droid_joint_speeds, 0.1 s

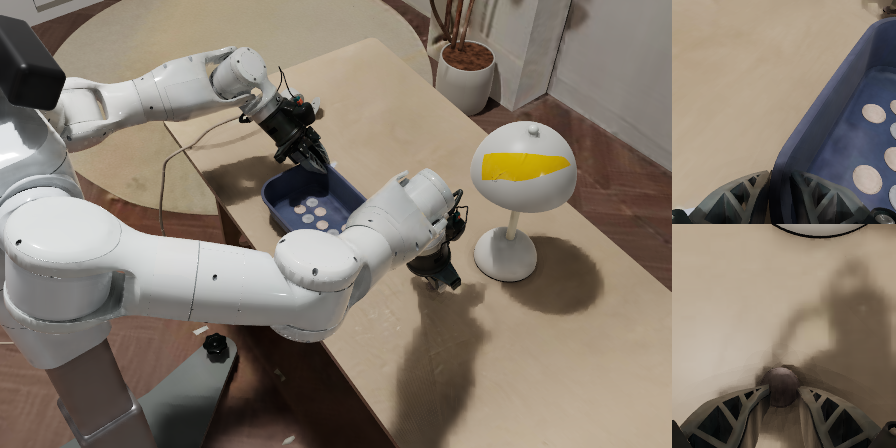R joints -19 -61 -5 -54 121 46 -35, 576 -208 12, 26 0 -97, 2 -100 0, 23. L joints 56 -63 -64 -66 -2 29 -56, 560 130 47, 38 -60 -71, -83 -56 4, 11. Camera -43 -792 1086, 38 55 -74, 82 -57 0

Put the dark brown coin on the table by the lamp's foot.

[-0.03, -0.05, -0.02, 0.10, -0.07, -0.01, 0.10, 0.81, 0.00, 0.00, 0.00, 0.00, 0.00, 0.00, 0.00, 0.96]
